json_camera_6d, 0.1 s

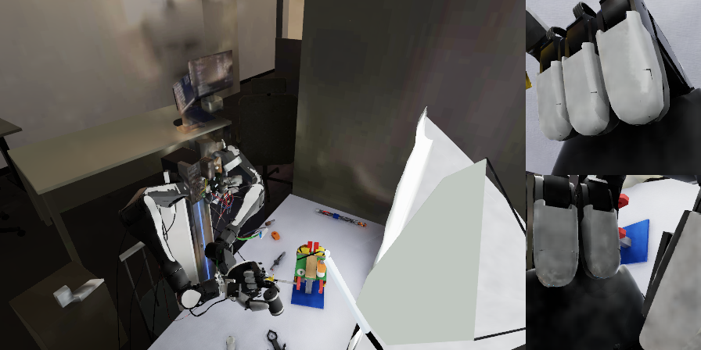R 22 353 886, 79 52 -33, -57 43 -69, 41, tips 33 108 76, 35 40 81, 22 77 10, 38 76 -3, 52 74 -17. L 13 397 1161, 78 -11 62, -5 97 24, 15, tips 33 -89 73, 34 -47 74, 21 -71 12, 35 -70 -1, 51 -70 -13. Camera 1092, 0 -85 -53
{"right": {"position": [0.022, 0.353, 0.886], "rotation": [0.220, -0.735, -0.641, -0.574, 0.434, -0.694], "gripper": 0.041, "thumb": [0.033, 0.108, 0.076], "index": [0.035, 0.040, 0.081], "middle": [0.022, 0.077, 0.010], "ring": [0.038, 0.076, -0.003], "little": [0.052, 0.074, -0.017]}, "left": {"position": [0.013, 0.397, 1.161], "rotation": [0.628, 0.218, -0.747, -0.050, 0.969, 0.240], "gripper": 0.015, "thumb": [0.033, -0.089, 0.073], "index": [0.034, -0.047, 0.074], "middle": [0.021, -0.071, 0.012], "ring": [0.035, -0.070, -0.001], "little": [0.051, -0.070, -0.013]}}

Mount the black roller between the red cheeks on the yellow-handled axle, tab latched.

{"right": {"position": [0.035, 0.332, 0.882], "rotation": [0.152, -0.834, -0.530, -0.517, 0.389, -0.762], "gripper": 0.000, "thumb": [0.033, 0.108, 0.076], "index": [0.035, 0.040, 0.081], "middle": [0.022, 0.077, 0.010], "ring": [0.038, 0.076, -0.003], "little": [0.052, 0.074, -0.017]}, "left": {"position": [0.013, 0.397, 1.161], "rotation": [0.630, 0.218, -0.745, -0.051, 0.969, 0.240], "gripper": 0.000, "thumb": [0.033, -0.089, 0.073], "index": [0.034, -0.047, 0.074], "middle": [0.021, -0.071, 0.012], "ring": [0.036, -0.070, -0.001], "little": [0.051, -0.070, -0.013]}}
